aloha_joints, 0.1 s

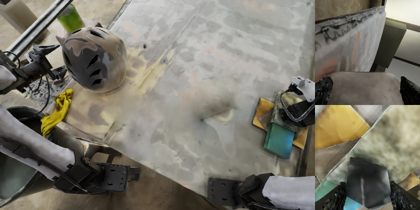R joints -36 99 63 -55 -5 -60, 245 -393 44, 4 6 -100, 39 -92 -4, 54. L joints 48 123 69 3 68 -54, 413 449 75, 84 -46 -29, 35 6 93, 83. Camera 53 0 552, 36 9 -93, 11 -99 -6
[0.831, 2.145, 1.203, 0.053, 1.186, -0.939, 0.88, -0.635, 1.723, 1.107, -0.952, -0.080, -1.046, 0.58]

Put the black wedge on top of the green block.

[0.831, 2.145, 1.203, 0.053, 1.186, -0.939, 0.88, -0.645, 1.727, 1.090, -0.931, -0.110, -1.056, 0.14]
